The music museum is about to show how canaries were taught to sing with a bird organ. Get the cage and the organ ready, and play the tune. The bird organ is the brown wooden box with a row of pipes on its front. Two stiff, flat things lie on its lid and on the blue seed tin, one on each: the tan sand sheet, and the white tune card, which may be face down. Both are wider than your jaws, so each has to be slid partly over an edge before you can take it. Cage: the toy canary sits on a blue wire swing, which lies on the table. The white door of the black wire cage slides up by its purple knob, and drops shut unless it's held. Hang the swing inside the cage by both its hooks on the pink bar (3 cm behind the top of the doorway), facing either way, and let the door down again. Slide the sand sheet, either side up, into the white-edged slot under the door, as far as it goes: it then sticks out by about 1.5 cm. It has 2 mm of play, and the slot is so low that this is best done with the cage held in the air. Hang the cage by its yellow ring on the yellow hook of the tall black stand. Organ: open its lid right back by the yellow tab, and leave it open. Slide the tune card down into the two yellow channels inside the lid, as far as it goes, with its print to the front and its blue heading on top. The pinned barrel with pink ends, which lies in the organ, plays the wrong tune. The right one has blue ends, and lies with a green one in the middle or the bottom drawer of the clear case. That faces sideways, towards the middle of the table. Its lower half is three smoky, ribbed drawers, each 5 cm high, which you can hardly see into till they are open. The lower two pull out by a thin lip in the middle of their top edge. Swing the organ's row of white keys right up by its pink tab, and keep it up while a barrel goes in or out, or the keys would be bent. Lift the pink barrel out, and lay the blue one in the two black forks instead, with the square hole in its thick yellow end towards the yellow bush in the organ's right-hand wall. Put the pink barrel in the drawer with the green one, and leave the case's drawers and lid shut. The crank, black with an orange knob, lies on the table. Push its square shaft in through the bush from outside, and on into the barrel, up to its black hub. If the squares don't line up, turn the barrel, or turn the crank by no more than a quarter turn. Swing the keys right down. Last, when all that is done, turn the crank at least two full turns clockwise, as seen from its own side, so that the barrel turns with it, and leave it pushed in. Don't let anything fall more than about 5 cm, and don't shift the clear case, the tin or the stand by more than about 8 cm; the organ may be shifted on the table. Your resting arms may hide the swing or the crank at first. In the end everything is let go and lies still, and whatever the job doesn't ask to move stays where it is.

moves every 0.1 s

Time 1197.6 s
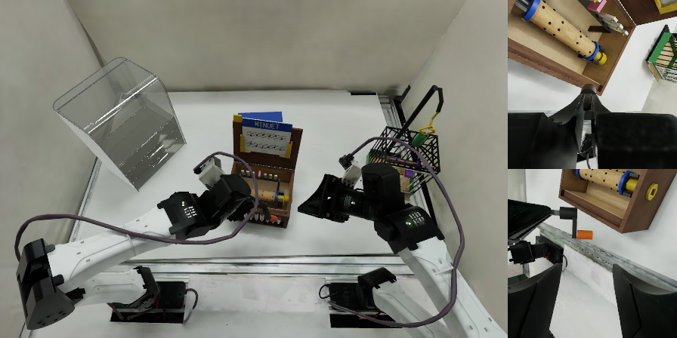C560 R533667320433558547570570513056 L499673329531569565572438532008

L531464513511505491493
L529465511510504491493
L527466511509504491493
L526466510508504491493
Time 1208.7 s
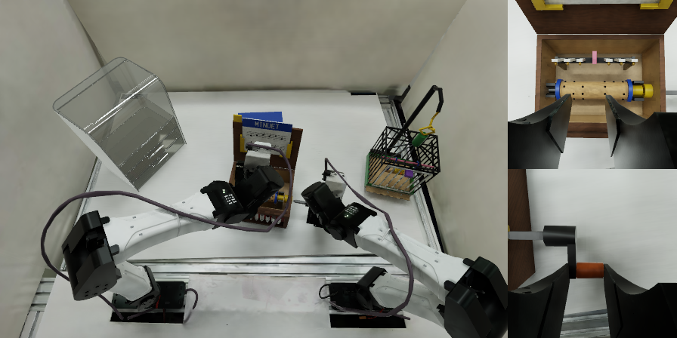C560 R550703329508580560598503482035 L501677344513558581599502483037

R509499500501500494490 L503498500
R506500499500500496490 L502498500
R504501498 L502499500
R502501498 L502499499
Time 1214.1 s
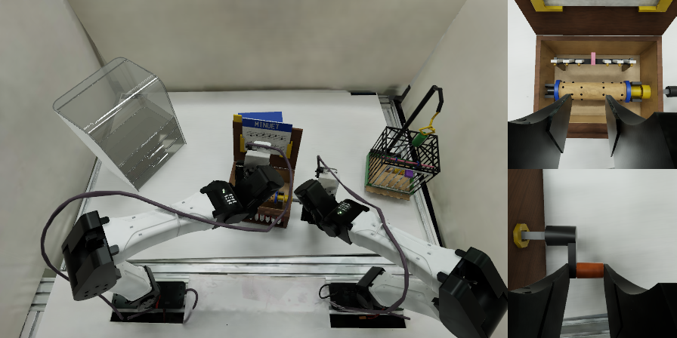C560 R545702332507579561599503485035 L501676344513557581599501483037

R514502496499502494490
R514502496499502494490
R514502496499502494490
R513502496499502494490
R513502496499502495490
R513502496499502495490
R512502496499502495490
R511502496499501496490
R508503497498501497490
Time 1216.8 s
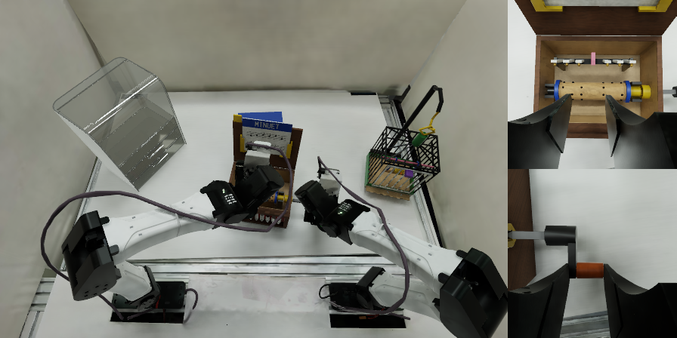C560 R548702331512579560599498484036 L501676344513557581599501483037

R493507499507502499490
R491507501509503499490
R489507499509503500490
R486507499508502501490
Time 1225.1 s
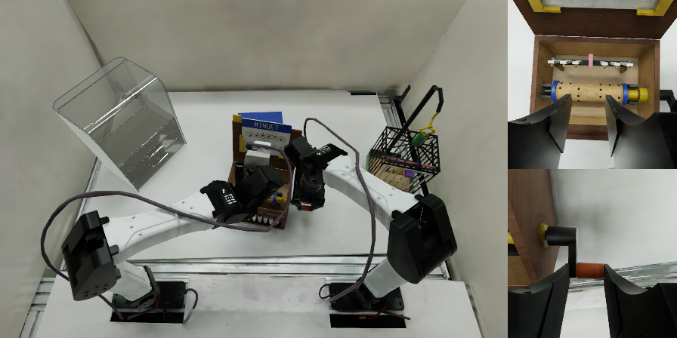C560 R539697333504599513599498483035 L501676344513557581599501483037

R500503489477499505490
R499502488477499505490
R498503490480500505490
R497504491483501505490
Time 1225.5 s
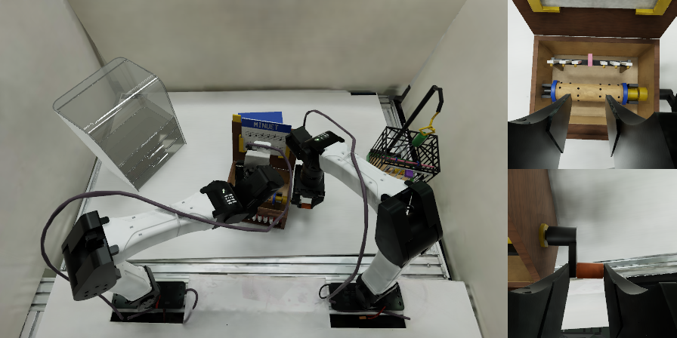C560 R538696334502600500599498483035 L501676344513557581599501483037

R496505493485501505490
R495505494486502505490
R495506493488502505490
R495506491490502505490
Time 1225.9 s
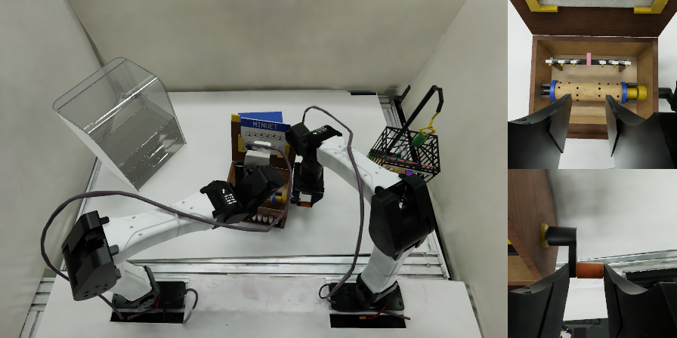C560 R538696335502600495599497483035 L501676344513557581599501483037

R496506490491502505490
R496506490491502505490
R497506490491502505490
R497506490491502504490
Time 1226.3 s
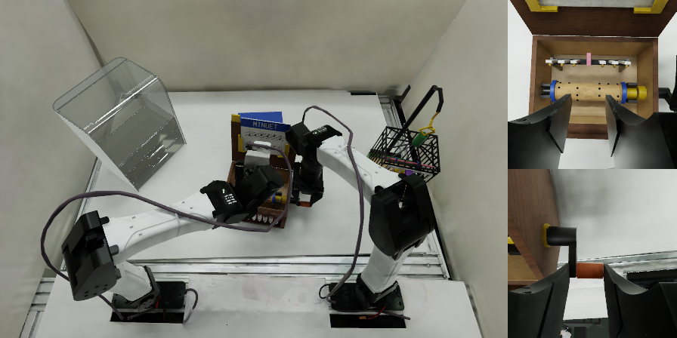C560 R538696335500600495599499484035 L501676344513557581599501483037

R498506490491502504490
R498505490492502503490
R498505490493501502490
R498504491495501501490
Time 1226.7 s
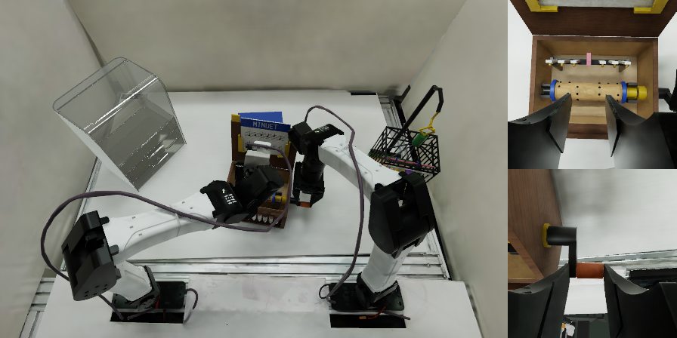C560 R538696335497600492598501482035 L501676344513557581599501483037

R498504491495500500490
R498504491495500500490
R498504491495500500490
R498504491495500500490
R498504491495500500490
R498504491495500500490
R498504491495500500490
R498504491495500500490
R498504491495500500490
R499500498500500501490 L504497515500502499500
R499495506504500501490 L508494529501503497500
R499491512508500501490 L513491541502504496500
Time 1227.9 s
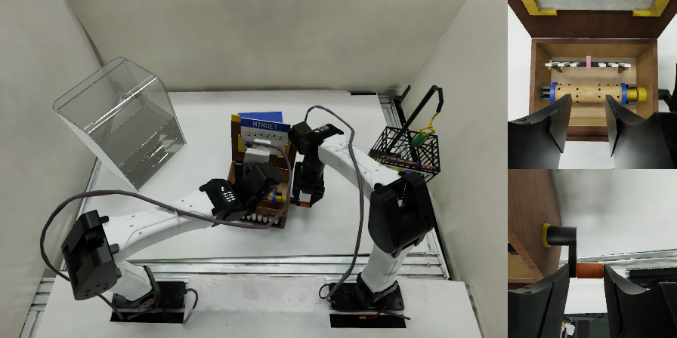C560 R538696335497600491598501482035 L501676347514558580598500483037

R499491512508500501490 L516495549503503496500
R499491512508501501490 L519501549503504497500
R499492512508501501490 L514517534501504499500
R498492512508501501490 L507528522500502501500
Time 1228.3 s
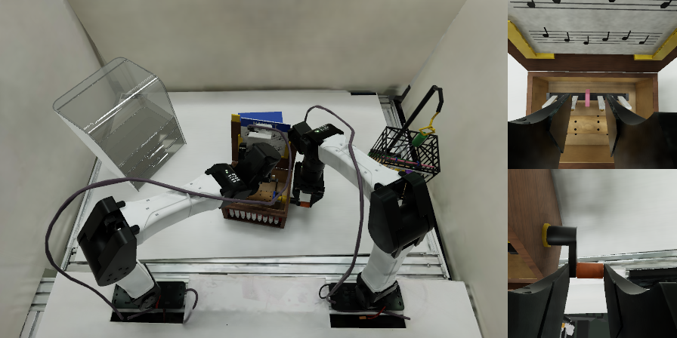C560 R538696335497600491598501482035 L504678359516557581598498482037

R499492511508501501490 L503518502501500499500
R499491512508501501490 L501508487502499497500
R499492512508501501490 L499508479502499498500
R499492511508501501490 L499503477503499497500
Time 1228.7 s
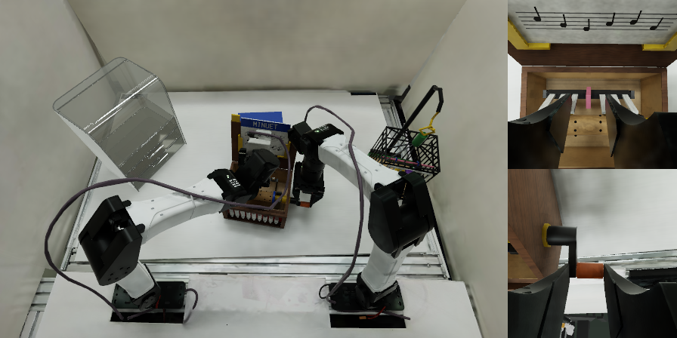C560 R538696335497600491598501482035 L503682356516557581598499481037

R499492512508500501490 L500505478503499496500
R499492512508500501490 L499510482502498497500
R502495508507500501516 L499521486500498499500
R505498504505501500516 L499528489499498500500
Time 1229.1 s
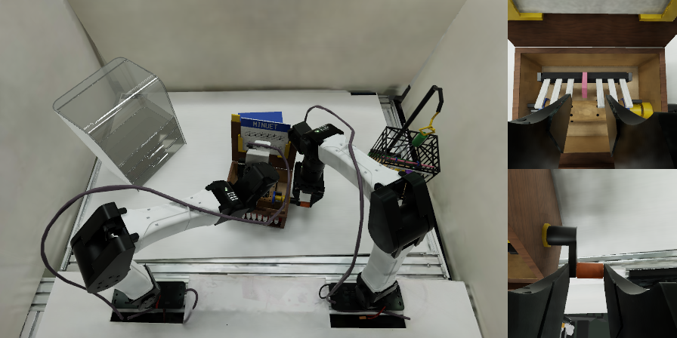C560 R537696336496600493598503482042 L503685350517556581598498481037

R506497502504501499515 L499528493
R512499496501501496500 L500526496
R514487494500499495500 L500525498
R514472494500498495500 L500526498500498502500
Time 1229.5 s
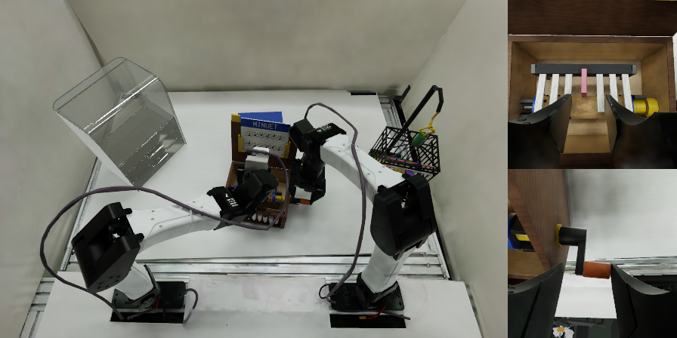C560 R536694337493600496598506484051 L503690349518556581598497481037

R514472494500498495500 L499524498
R514479493503493498500 L499519498499499503500
R513491489506488502500 L498515498
R525499483507482498500 L498513498
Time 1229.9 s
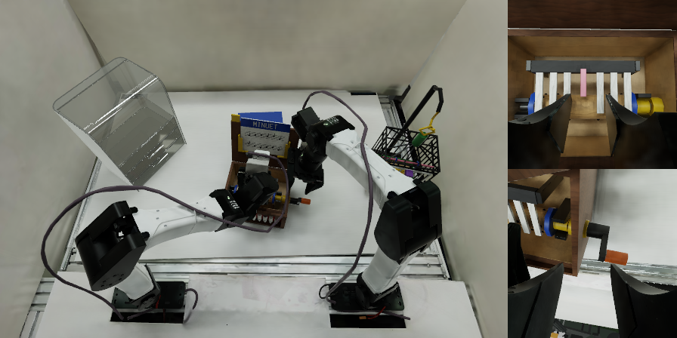C560 R532686342481598507598520492051 L503693349517556581598497481037

R535506477506479494500 L498513498
R539509477506478492500 L496513497499499503500
R538510479507478492500 L495514496498499504500
R537510480507479492500 L495498496498499503500
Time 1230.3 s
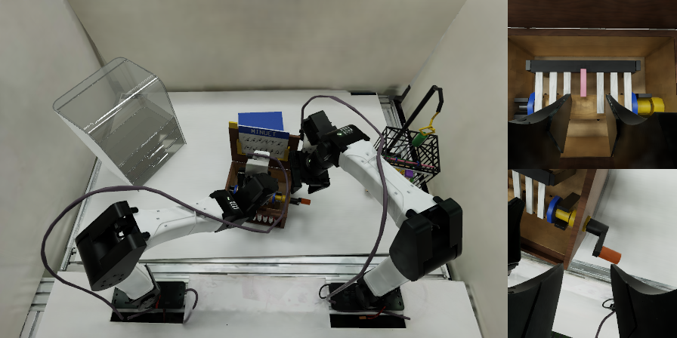C560 R534683340472595516595526514051 L503693349517556581598497481037

R536511480506480491500 L495483496498499503500
R535514481503484489500 L495477496498499503500
R534517481502485489500 L493467495498498503500
R535520480503485489500 L494458494
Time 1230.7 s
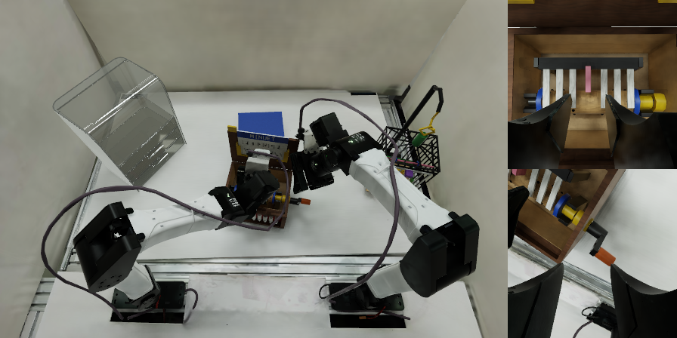C560 R535681341463590523590527535051 L501690348515559580598501481037

R536522479502485489495 L496454489
R534522478502487489495 L497457486502500499500
R531522479500489489500 L498463485
R530524480498493488500 L497473488
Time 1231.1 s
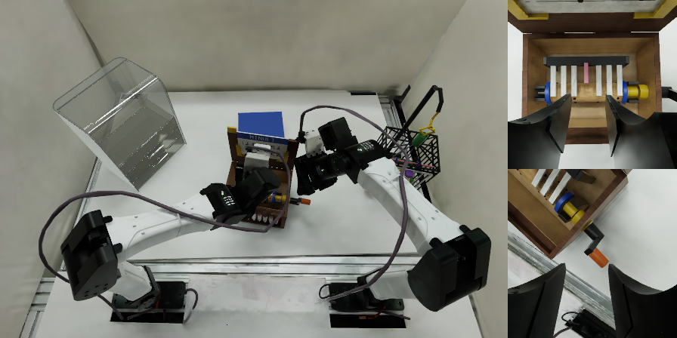C560 R536680340456586527582525551046 L502679344517558580598500480037

R531525480499491489500 L497480494
R531526480500488490500 L497485498
R532526478502486491500 L498487500
R530525478504484492500 L499486501502498499500
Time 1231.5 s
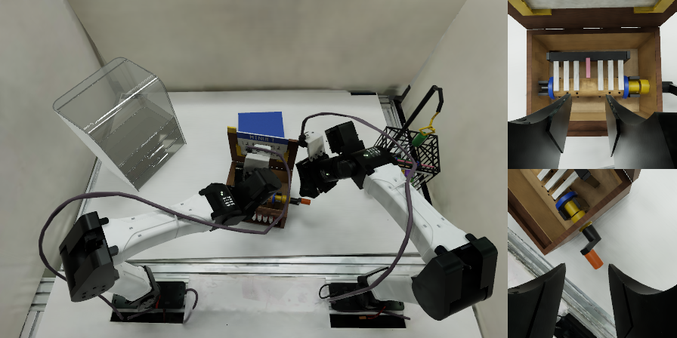C560 R537680340450581529573522564046 L501679343515559579598501480037

R528525478504483492500 L500486502503498498500
R527525479504482493500 L501487502503499498500
R526526479504482493500 L500491501
R526529479504482493500 L500495500
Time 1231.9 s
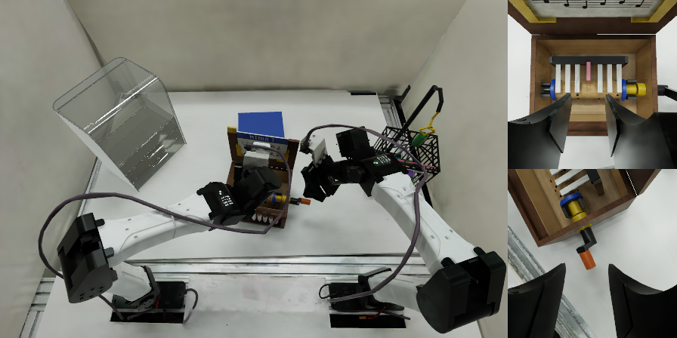C560 R538679339440574530558514580046 L501675343515557581598500481037

R525529477504482493500
R523529477504482494500
R523530475502483494500
R522531472499484494500
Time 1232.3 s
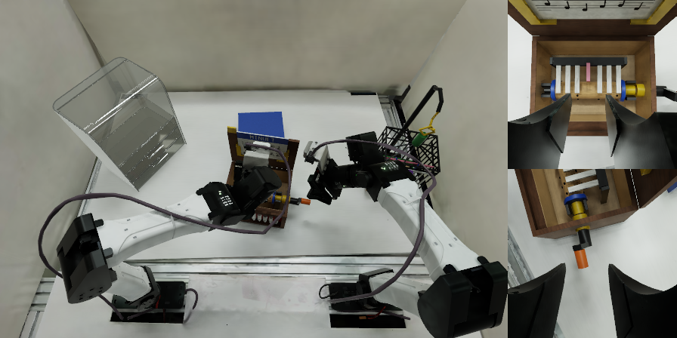C560 R539678339432567529541503591046 L501675343515557581598500481037

R521532472496488493500
R521533471496487494495
R521535470495486494495
R522534472495487495495
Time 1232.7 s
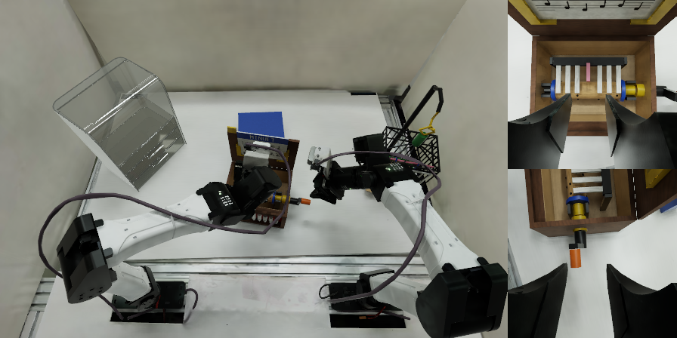C560 R540678339426562526527493596042 L501675343515557581598500481037

R522533473494488494500
R520535472490493493500
R518537470486497492500
R516536470484500491500
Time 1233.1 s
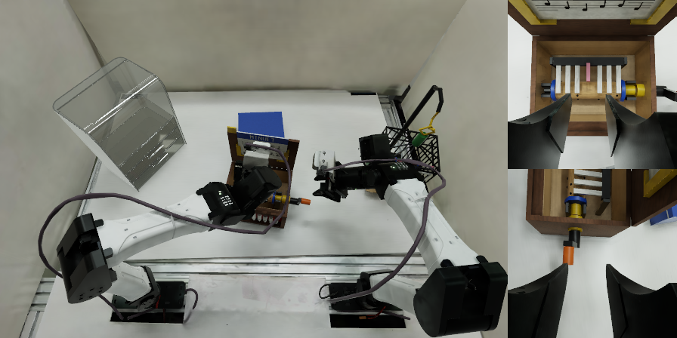C560 R541677340422558524518484597041 L501675343515557581598500481037

R516536469482502491500
R517537469481503491500
R517537469481503491500
R516534471481503491500
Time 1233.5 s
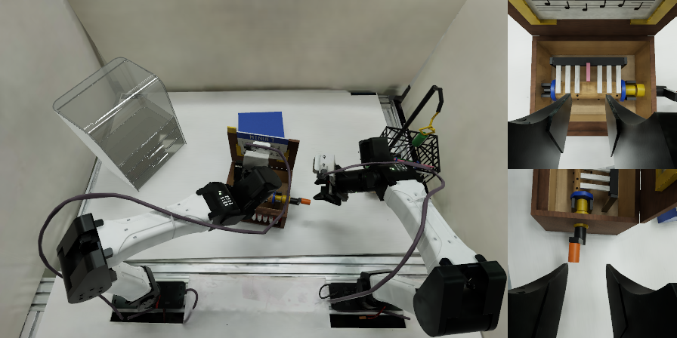C560 R542681337423560521517488598041 L501675343515557581598500481037

R513526477484503492500
R511517483489503493500
R508511487492502495500
R505506490495501496500
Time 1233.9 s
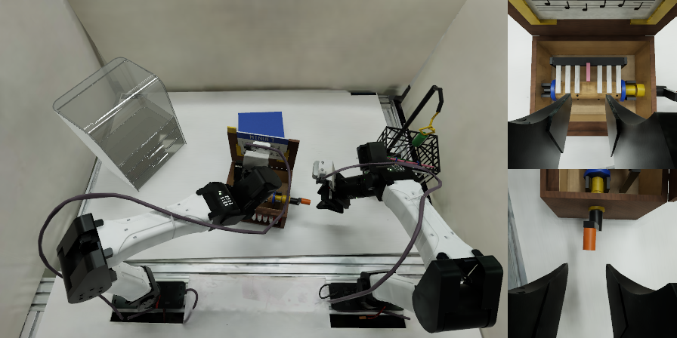C560 R545686333426566516518497598041 L501675343515557581598500481037

R502501494497501498500
R500499498
R499497500
R498497501
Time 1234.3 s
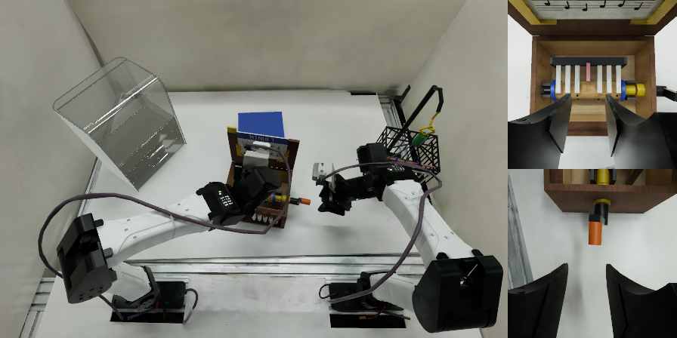C560 R546687332428568515519499598041 L501675343515557581598500481037

R498496502
R498496502
R498497502
R498497502
R499497502
R499497502
R499498502
R499498502
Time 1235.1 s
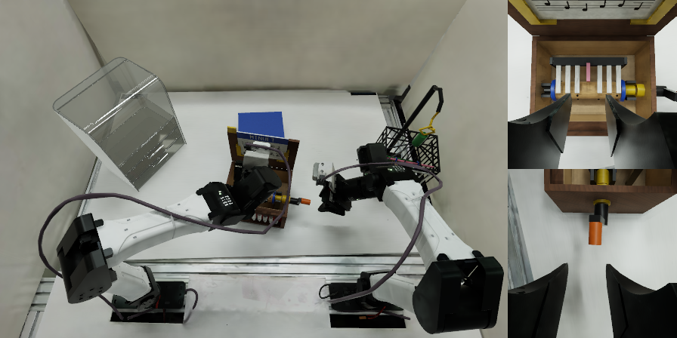C560 R546687332428568515519499598041 L501675343515557581598500481037

R499498502
R499500501 L492493510503505499488
R500501499 L484485519507510499488
R500502498499500501500 L480480524509512499491
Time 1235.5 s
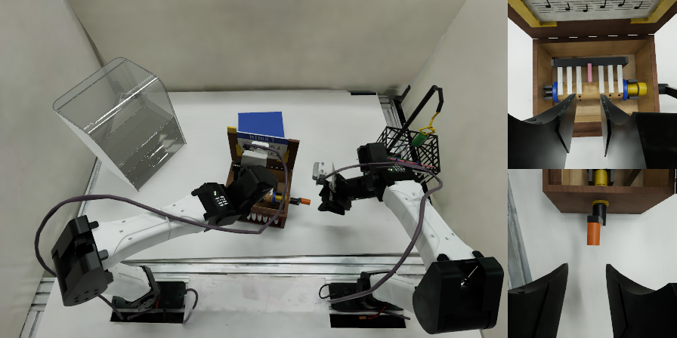C560 R546686332428567516519498598041 L498674344519555581597500477026

R500503497 L478470529513514497487
R499503497 L484464529515516496487
R499503497 L489467525514517497491
R499503497 L486467526514516498492
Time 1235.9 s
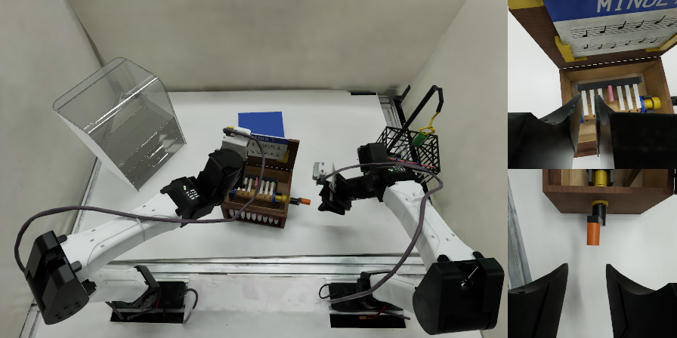C560 R546686332428567516519498598041 L491665353530545584594499467013

R499503497 L484469527513514498492
R499503497 L482473525512512498495
R500503497 L488476530509508498496
R500504497 L497479534507505498500
